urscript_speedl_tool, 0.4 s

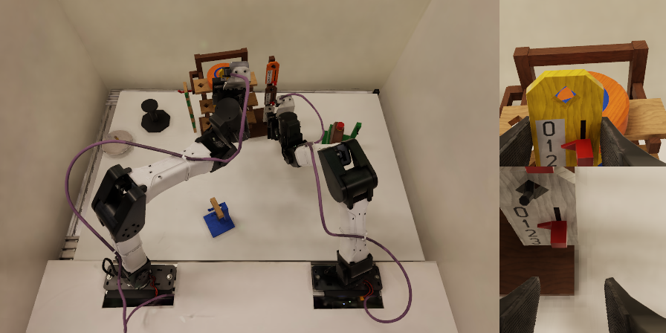R 105 882 699, -18 34 92, 98 0 20, 39. L -57 586 614, -17 -16 97, 98 6 18, 40. Camera 964, 1 86 50, 100 -1 0

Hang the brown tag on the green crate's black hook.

speedl(in_tool([0.156, -0.017, -0.108, 0.05, 0.18, -0.01]), a=5) # right
rq_move(69) # right
speedl(in_tool([0.000, 0.000, 0.000, 0.00, 0.00, 0.00]), a=5) # left
rq_move(137) # left
